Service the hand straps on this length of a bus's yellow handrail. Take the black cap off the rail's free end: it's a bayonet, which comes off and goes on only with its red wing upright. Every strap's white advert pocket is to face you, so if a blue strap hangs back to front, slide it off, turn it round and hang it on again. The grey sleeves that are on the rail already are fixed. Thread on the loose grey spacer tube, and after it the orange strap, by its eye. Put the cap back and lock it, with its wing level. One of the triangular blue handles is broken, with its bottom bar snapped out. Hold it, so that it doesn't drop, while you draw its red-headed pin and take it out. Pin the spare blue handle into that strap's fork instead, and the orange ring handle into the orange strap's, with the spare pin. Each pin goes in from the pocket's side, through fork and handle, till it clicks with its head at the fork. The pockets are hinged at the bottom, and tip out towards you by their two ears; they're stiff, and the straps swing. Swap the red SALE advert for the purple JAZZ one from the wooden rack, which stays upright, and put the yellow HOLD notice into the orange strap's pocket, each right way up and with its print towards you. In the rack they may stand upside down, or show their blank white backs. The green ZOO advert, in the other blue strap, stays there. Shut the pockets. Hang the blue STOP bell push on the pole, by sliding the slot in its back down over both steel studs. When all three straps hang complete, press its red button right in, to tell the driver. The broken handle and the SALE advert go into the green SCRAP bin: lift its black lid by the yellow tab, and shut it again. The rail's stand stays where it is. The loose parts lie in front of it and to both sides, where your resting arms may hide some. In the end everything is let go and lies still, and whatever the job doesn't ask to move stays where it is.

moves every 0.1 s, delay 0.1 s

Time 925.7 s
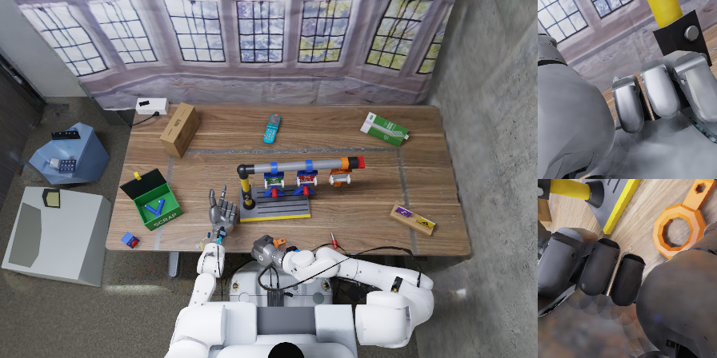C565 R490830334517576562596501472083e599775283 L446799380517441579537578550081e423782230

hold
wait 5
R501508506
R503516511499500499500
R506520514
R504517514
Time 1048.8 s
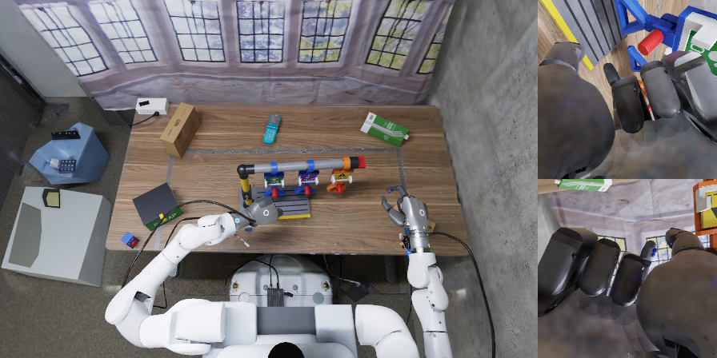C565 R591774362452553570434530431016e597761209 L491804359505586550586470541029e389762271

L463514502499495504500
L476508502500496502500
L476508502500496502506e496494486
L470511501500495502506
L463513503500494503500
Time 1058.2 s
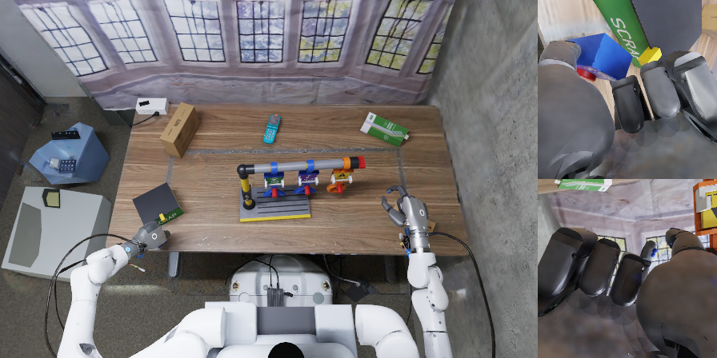C565 R591774362452553570434530431016e597761209 L382824344466586538571497570038e378734235

L539500511498508497490
L538498513499508498490
L536497513499508498490
L537496513499508498490
L536494514499509500490
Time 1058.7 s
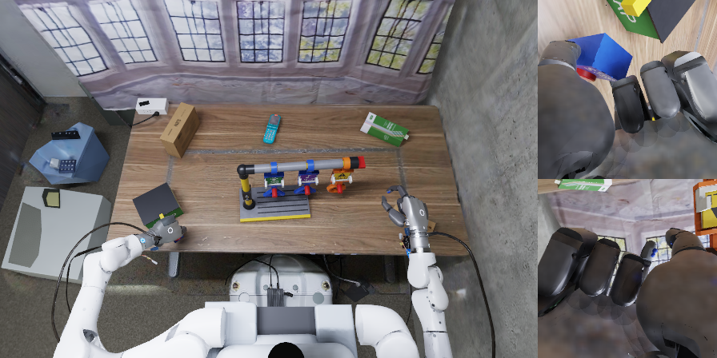C565 R591774362452553570434530431016e597761209 L399823349475588540579495561038e377734243

L536493514500510501490
L536492515501510502490e499502520
L522495509501506501490e501507510
L523493508501506501490
L528491510501507502490
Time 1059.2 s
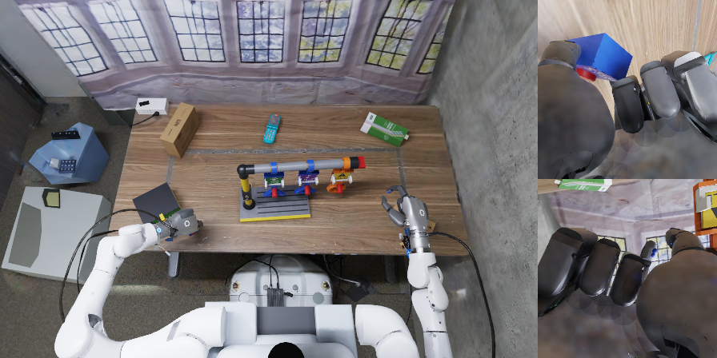C565 R591774362452553570434530431016e597761209 L414820355478588543586497550038e376733252

L537488512502510501490
L522493508501506501490e501508511
L521493505501505501490e502514507
L529488508503506500490
L537482511504508499490
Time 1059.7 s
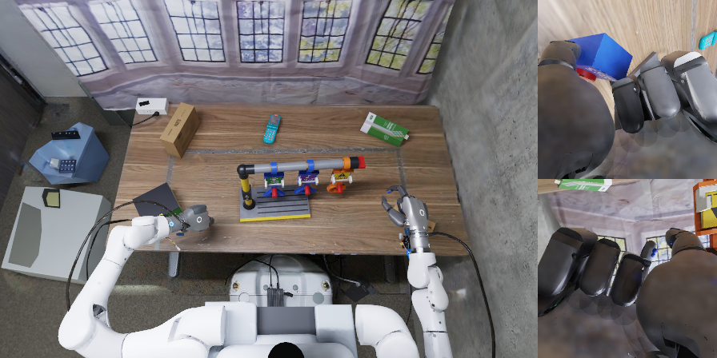C565 R591774362452553570434530431016e597761209 L428815358482586547592497540038e376734259

L535483509504508500490
L533484508504509502490e502508515
L534483507504509502490e502512515
L523487507503505500490
L522486505503506501490
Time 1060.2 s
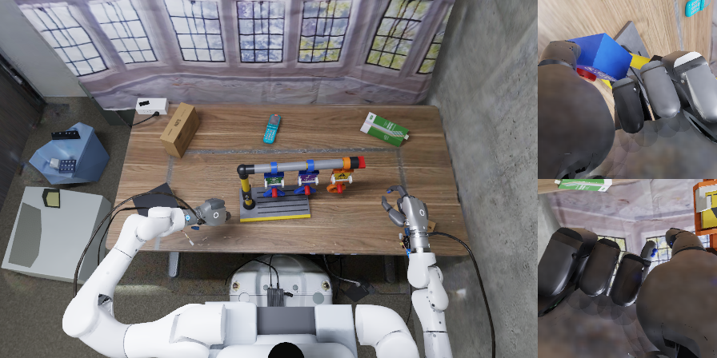C565 R591774362452553570434530431016e597761209 L443807362488583554596496528038e377735266

L526486504504508503490e503509514
L534481505505510503490e504515517
L523486504504506501490
L528481507506507501490
L539477508508510502490e508518524
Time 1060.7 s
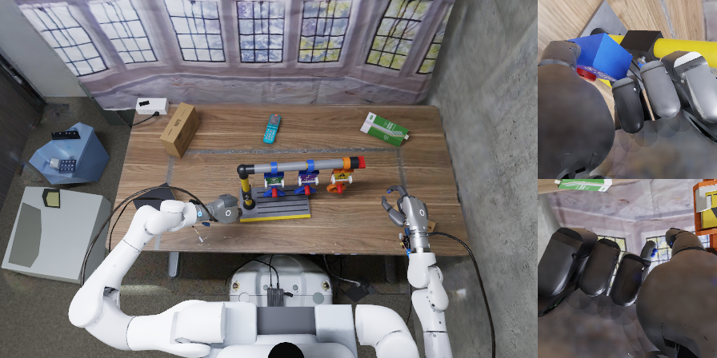C565 R591774362452553570434530431016e597761209 L454801364491579561599499516038e378739273

L547470515510511503490e513526533
L547468523512509502490
L529478517508505501490
L512492505503502500490
hold
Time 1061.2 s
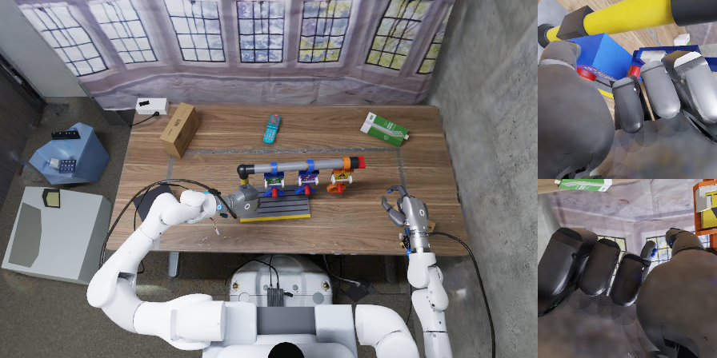C565 R591774362452553570434530431016e597761209 L470790370496570571600500505038e383746284

hold
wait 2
L499500503
L498500505501500500490
L497500507502500499490
L497501507502500499490
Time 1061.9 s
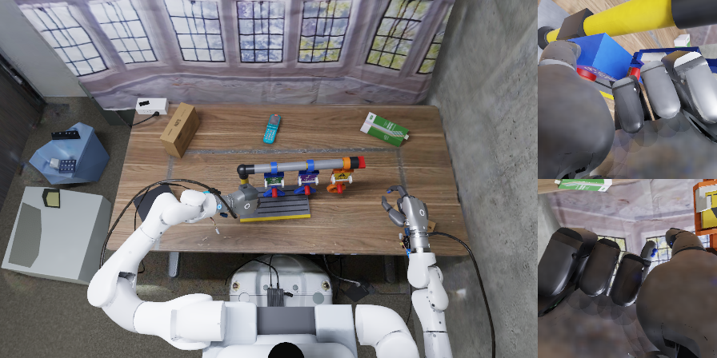C565 R591774362452553570434530431016e597761209 L470791371496569572600500504038e383746284

L497501504
L498503502
L499506501
L499508500
L500509500
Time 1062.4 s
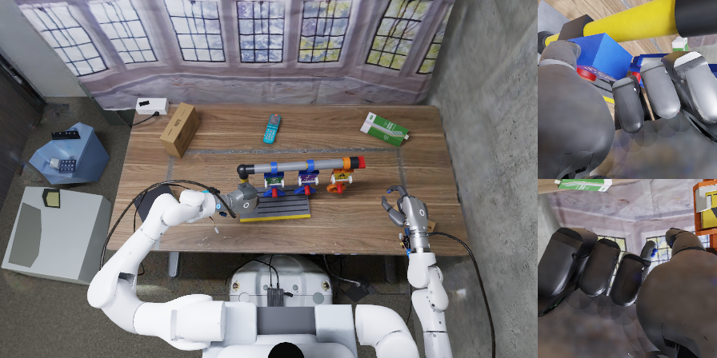C565 R591774362452553570434530431016e597761209 L469792373497568573600500504038e383746283

L500508500
L500506500
L499506500
L499508500
L499509500
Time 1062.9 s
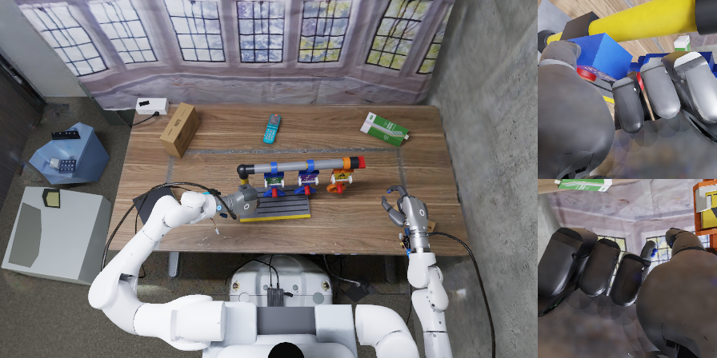C565 R591774362452553570434530431016e597761209 L470795373497568573600500504038e383748283

L499509500
L499509500
L499506500
L499506500
L499507501
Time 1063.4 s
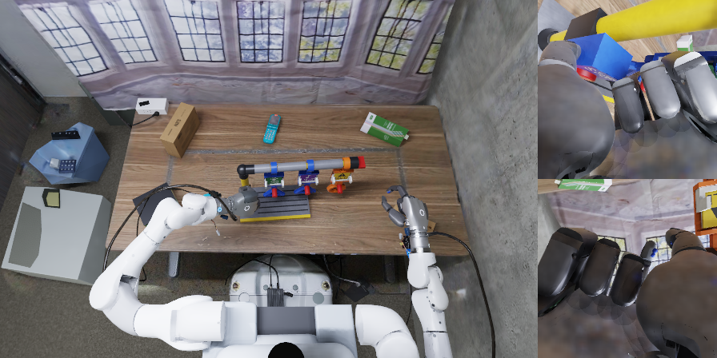C565 R591774362452553570434530431016e597761209 L470799373497568573600500504038e383749282

L499509500
L499509500
L499509500
L499507500
L499507500
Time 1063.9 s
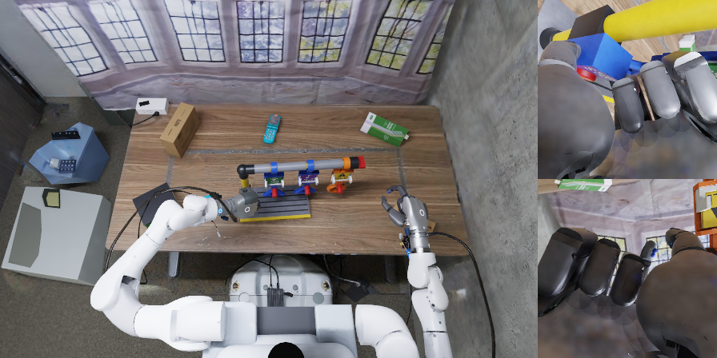C565 R591774362452553570434530431016e597761209 L470802372497568573600500504038e384750281

L499507500
L499509500
L499509500
L499509500
L499507500
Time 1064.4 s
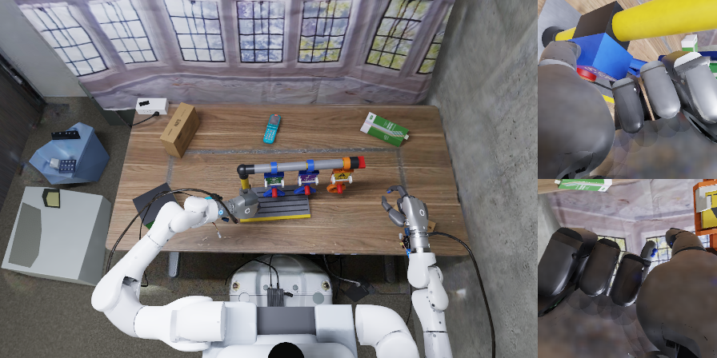C565 R591774362452553570434530431016e597761209 L470805373497568574600499504038e384751280

L500500500
L500500500500500500490
hold
hold
hold
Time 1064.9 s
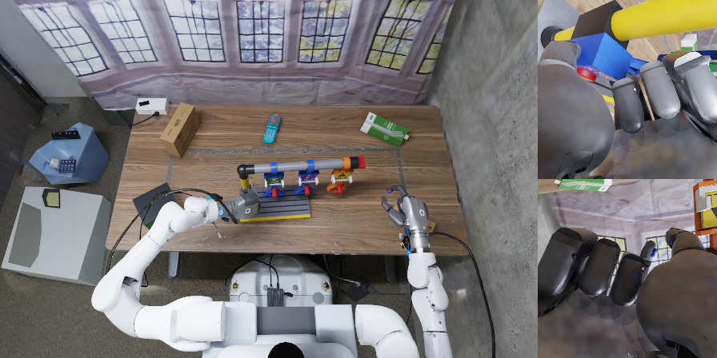C565 R591774362452553570434530431016e597761209 L470805373498568574600499504038e384751280

hold
L500501500500500500520
L500501500500500500520
L500501500500500500517
hold
hold
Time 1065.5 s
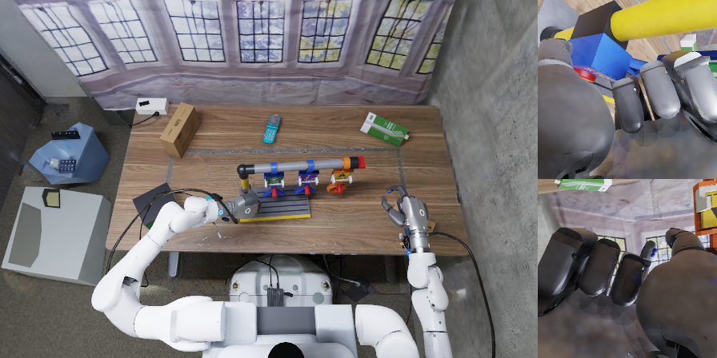C565 R591774362452553570434530431016e597761209 L470805373498567574600499504053e383750279

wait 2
L500489488
L501478475
L505482475500500496500
L507492481500499492500
L504500488499499494500
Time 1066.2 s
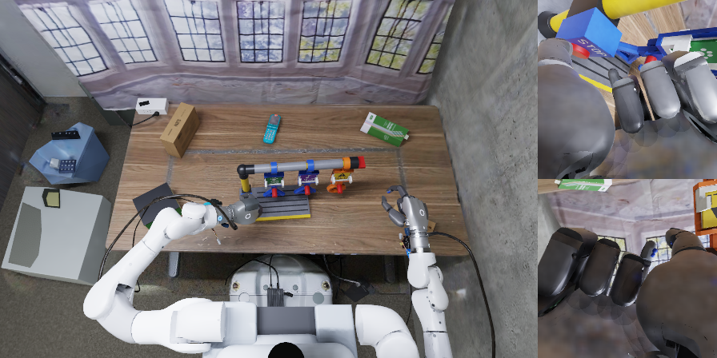C565 R591774362452553570434530431016e597761209 L472799365500568573600495504053e381747275

L505504490499499492500e503513481
L508505493499498489500e506517477
L507507493498497489500
L504506495500497489495
L503505495501497489495
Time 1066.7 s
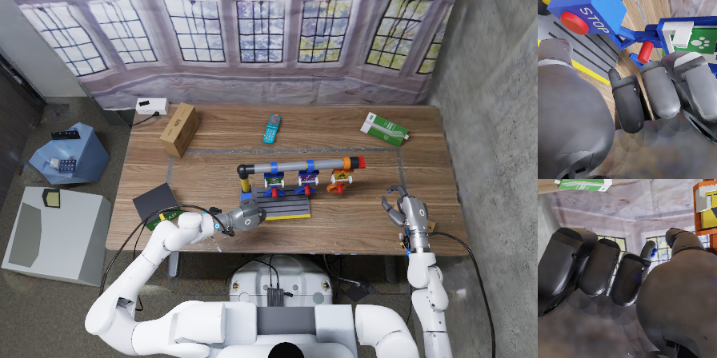C565 R591774362452553570434530431016e597761209 L475801361510568573597478507053e382752265

L503506494500497490500
L501504497502495488500
L499502500504493486500
L495503500505493487500
L493501502506494489500
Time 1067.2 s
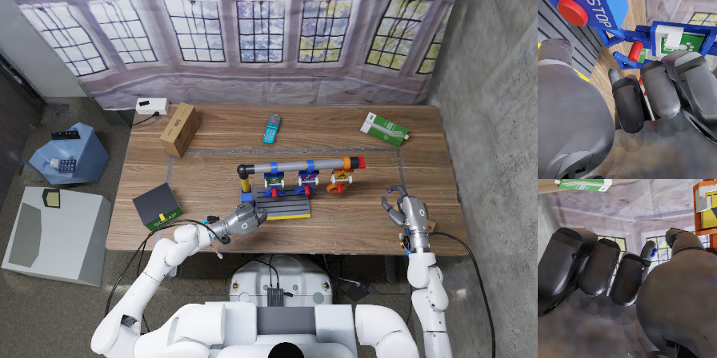C565 R591774362452553570434530431016e597761209 L477802360519561577590458512050e386758253

L493500502505494492500
L496501501502497496500
hold
hold
L500499501
